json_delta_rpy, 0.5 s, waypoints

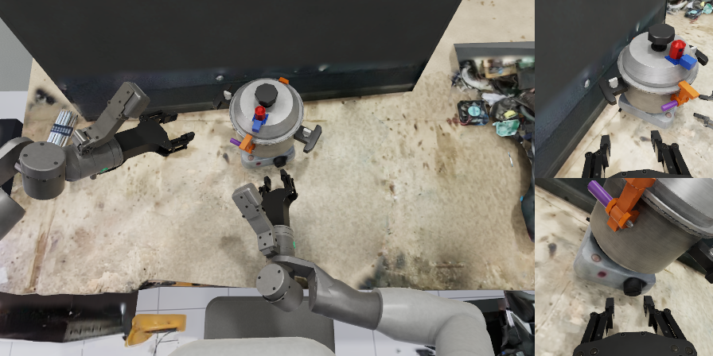R 434 -17 56, 94 2 -35, 21 -84 51, 36. L 496 172 183, 56 -66 -50, -76 -65 0, 50. Camera 146 0 849, 34 0 -94, 0 -100 0

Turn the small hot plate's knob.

{"right": {"position": {"x": 19.6, "y": -9.2, "z": -15.3}, "rotation": {"roll": -3.5, "pitch": 3.4, "yaw": -10.1}, "grip": 0.50}, "left": {"rotation": {"roll": -0.1, "pitch": 0.0, "yaw": 0.0}}}
